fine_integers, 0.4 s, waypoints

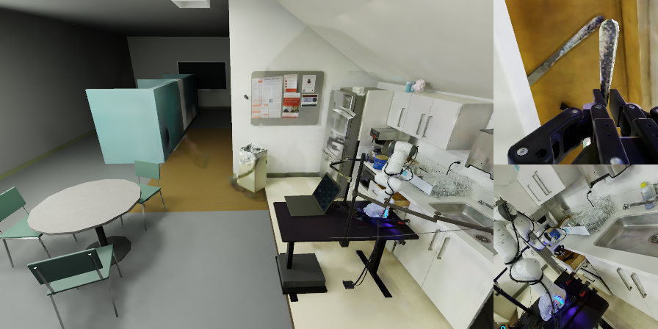R 309 346 726, 7 -3 -100, -98 19 -8, 13. Camera -1380 -1827 2036, 4 91 -41, 100 -4 0
30864,34643,72626,-19715,23948,-1067,1303

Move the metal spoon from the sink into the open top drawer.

32363,35374,66271,-15055,25960,-879,0
